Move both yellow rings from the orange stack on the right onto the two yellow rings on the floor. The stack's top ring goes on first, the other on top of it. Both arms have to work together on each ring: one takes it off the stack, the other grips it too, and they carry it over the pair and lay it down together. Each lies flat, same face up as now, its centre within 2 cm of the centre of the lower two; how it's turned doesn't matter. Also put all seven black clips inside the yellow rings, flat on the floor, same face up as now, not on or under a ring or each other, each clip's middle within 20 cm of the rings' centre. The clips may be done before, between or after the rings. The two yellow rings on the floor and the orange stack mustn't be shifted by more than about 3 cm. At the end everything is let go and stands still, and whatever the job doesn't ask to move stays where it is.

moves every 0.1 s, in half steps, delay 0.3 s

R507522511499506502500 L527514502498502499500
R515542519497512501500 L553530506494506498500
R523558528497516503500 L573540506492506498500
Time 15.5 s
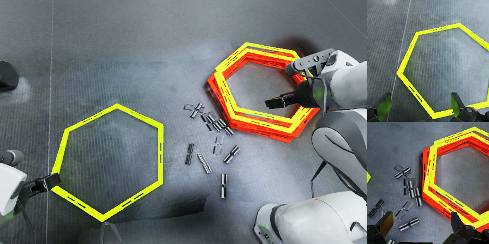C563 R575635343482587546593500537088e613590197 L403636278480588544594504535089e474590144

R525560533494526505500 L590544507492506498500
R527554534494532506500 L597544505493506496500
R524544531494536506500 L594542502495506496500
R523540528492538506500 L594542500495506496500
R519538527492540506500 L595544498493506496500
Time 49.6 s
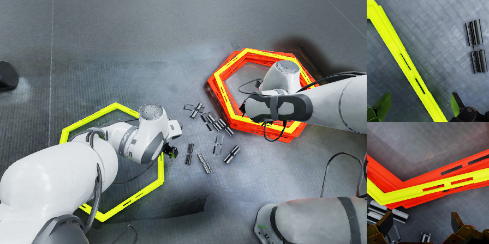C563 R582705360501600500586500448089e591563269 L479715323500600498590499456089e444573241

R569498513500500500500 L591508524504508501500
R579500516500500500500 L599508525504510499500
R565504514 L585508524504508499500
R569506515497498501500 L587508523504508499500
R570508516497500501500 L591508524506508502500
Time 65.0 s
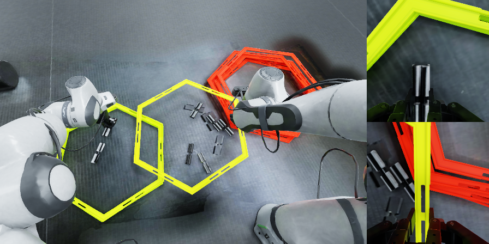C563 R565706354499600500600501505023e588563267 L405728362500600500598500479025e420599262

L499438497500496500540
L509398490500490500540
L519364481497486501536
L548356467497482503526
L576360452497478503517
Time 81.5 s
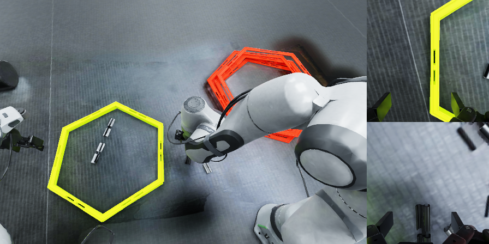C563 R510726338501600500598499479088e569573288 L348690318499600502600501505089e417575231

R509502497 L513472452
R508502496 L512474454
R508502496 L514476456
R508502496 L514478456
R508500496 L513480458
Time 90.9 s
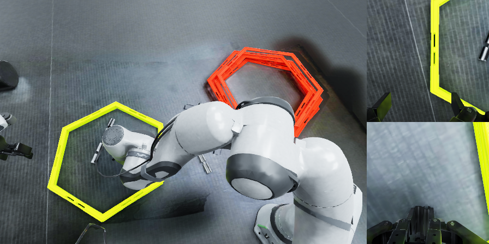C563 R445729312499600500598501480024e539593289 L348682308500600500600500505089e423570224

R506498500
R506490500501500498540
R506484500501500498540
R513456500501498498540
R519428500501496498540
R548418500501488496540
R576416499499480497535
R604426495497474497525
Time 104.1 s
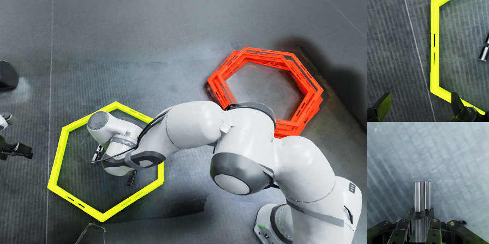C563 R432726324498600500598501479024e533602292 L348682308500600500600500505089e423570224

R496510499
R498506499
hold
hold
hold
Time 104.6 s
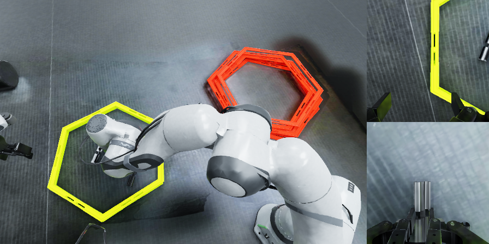C563 R432728323499600500598501480024e532604291 L348682308500600500600500505089e423570224

hold
hold
hold
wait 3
R501490498500500500540
R501482498500500500540
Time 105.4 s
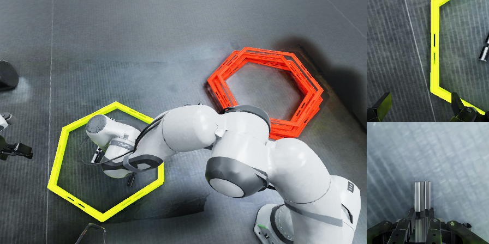C563 R431729323500600501598500480024e531604291 L348682308500600500600500505089e423570224

R508452502500500500540
R517424507500502500540
R541418523498504499540
R564420537498506499535
R584434545498506499525
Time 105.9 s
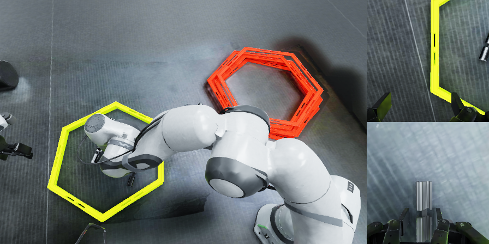C563 R431726324500600501598500480054e532603291 L348682308500600500600500505089e423570224

R582456534496504501516
R589474530496504501506
R593486531496504501500
R597492537497504501500
R581492530
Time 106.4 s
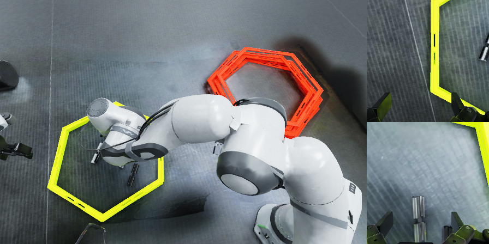C563 R439716333501600501597500475088e538596291 L348682308500600500600500505089e423570224

R580490531498504506500
R582490532498504506500
R589490538498506506500
R576490530498504506500
R578490531500504506500
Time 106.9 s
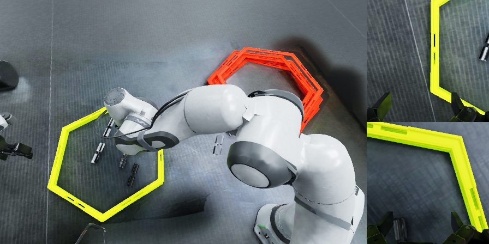C563 R452716342502600501596498471088e543592293 L348682308500600500600500505089e423570224

R580490531500504506500
R587490536500504506500
R575490528498504506500
R576488530500504506500
R578490533500504506500
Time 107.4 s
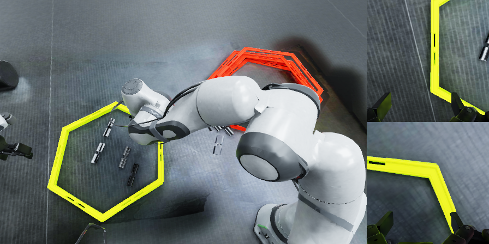C563 R464717351503600501594498466088e549589295 L348682308500600500600500505089e423570224

R585490537500504506500
R573490529500504506500
R575490530500504506500
R576492532500504506500
R581492536500504506500
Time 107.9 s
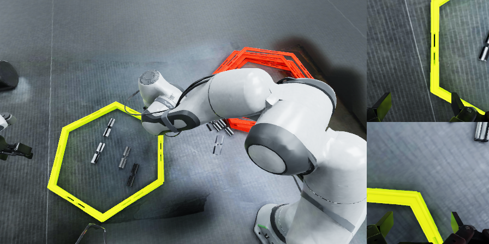C563 R477717361503600500592498462088e553586297 L348682308500600500600500505089e423570224

R571492528500504506500
R572492531500504506500
R574492532500504506500
R580492538500504506500
R569492528502504507500
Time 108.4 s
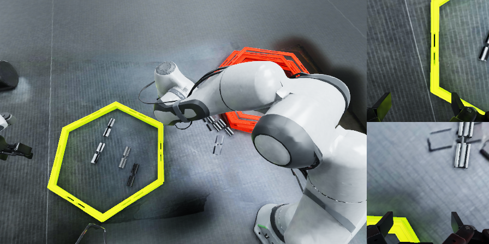C563 R489717370503600500591498458088e558585299 L348682308500600500600500505089e423570224

R570492530502504507500
R572494531502504507500
R579494535500504506500
R567494527501504504500
R566508529503502505500
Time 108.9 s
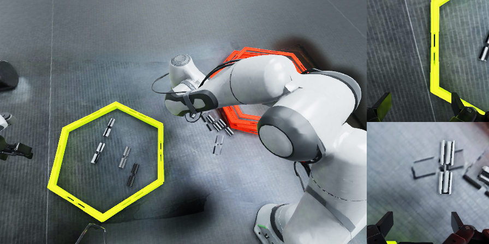C563 R501717379502600500589498454088e562585302 L348682308500600500600500505089e423570224

R559518525503502505500
R555526524502500507500
R550530522500500506500
R535536515500500506500
R520538508500500506500
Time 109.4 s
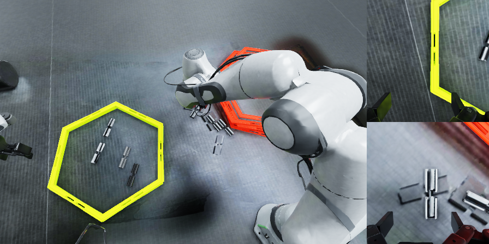C563 R514718387503600500587498451088e565585304 L348682308500600500600500505089e423570224

R507538504502498507500
R502534501502498507500
R501528503502498507500
R501520503503498505500
R501518503503498505500
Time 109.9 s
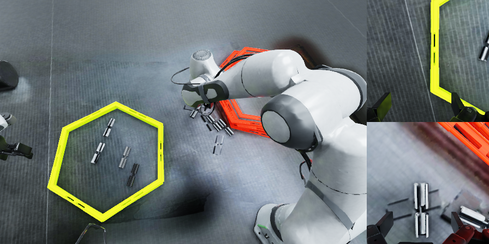C563 R518724389502600499587498451088e566587307 L348682308500600500600500505089e423570224

R501518503503498505500
R499522502503498505500
R499518502
R499514502
R499508502
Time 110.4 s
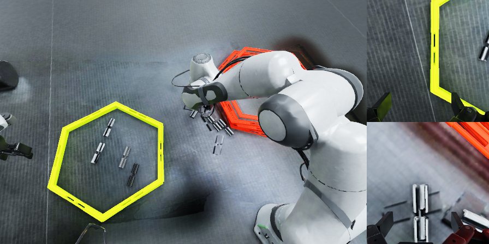C563 R519727389502600499587498451088e565589308 L348682308500600500600500505089e423570224

R499504504
R502504501
hold
hold
hold
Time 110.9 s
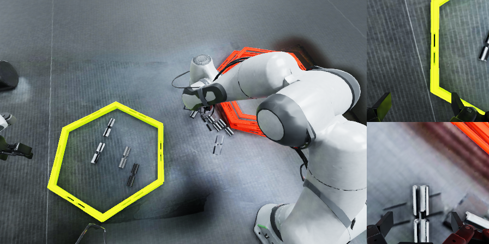C563 R518728389502600500587499451088e565589309 L348682308500600500600500505089e423570224

hold
R503502497
R503502497
R502500494
R500500494
R498498493
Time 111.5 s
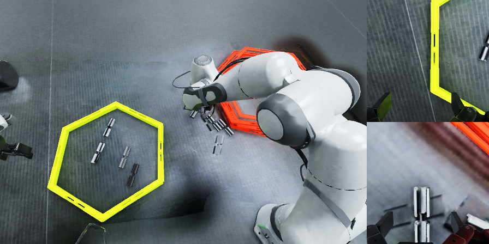C563 R519729390501600501587500451088e565589309 L348682308500600500600500505089e423570224

R500498494
R500498494
R498498493
R500498494
R500498494
R500498494
R500498494
R500498494
R500498494
R499498496
R499496496
R499496497
R499496497
R499494497499500502460
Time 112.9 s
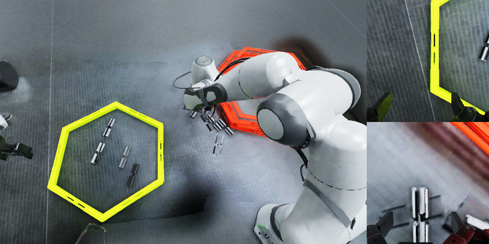C563 R519729390500600501587500451088e565589309 L348682308500600500600500505089e423570224

R499494497499500502460
R499494497500500500460
R499494497500500500460
R499494497500500500460
R499496497500500500460
R499496497500500500460
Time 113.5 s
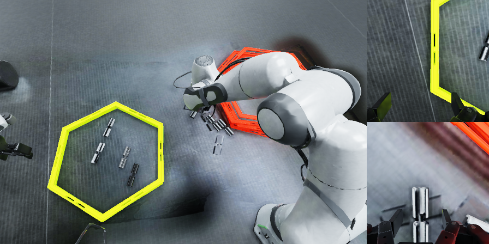C563 R519729390500600500587500451054e565589309 L348682308500600500600500505089e423570224

R499496497500500500467
R499472497500500500476
R497448497500500500476
R469418484500496500476
R441396467498494499490
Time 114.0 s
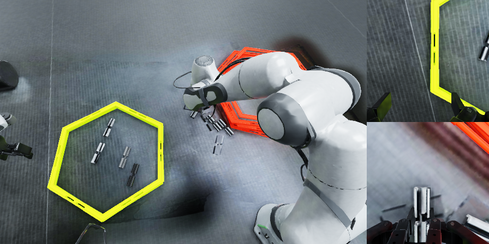C563 R519729390500600501587500451024e565589308 L348682308500600500600500505089e423570224

R423412453497492497490
R412438447497492497490
R409466448497494495490
R436486463495498494490
R439494468495498494490
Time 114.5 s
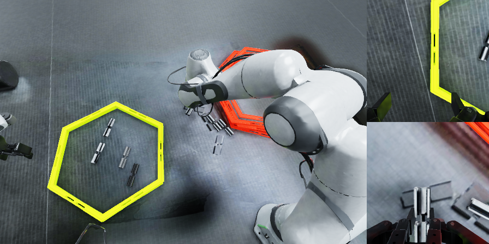C563 R508716386498600502590503456024e565585304 L348682308500600500600500505089e423570224

R435496473497498495490
R422498474497498495490
R433502479498500493490
R427504477498498493490
R425506479500498494490
